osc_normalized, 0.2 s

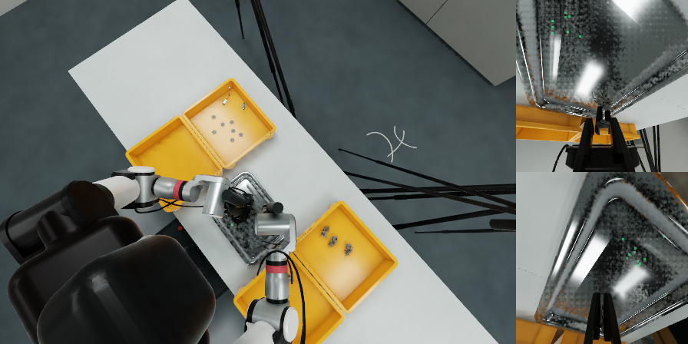R 303 -40 55, 0 0 -100, -86 -51 0, 3. L 275 8 101, 10 -18 -98, 86 51 -1, 18. Camera 301 -21 1019, 12 14 -98, 78 -63 0

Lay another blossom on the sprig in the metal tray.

[0.000, 0.000, 0.000, 0.000, 0.000, 0.000, 1.00, 0.028, -0.048, -0.049, 0.000, 0.000, 0.000, 0.49]
